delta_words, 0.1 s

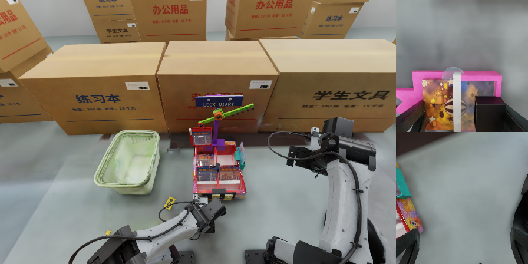R 374 526 327, 17 89 43, 93 0 -36, 97. L -6 802 204, 0 97 24, 100 0 -1, 69. Camera 822, -2 73 68, 100 2 0

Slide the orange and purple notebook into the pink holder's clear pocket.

R right 0 open 1 L left 6 up 1 near 6 tipnear 2 tipleft 1 open 15
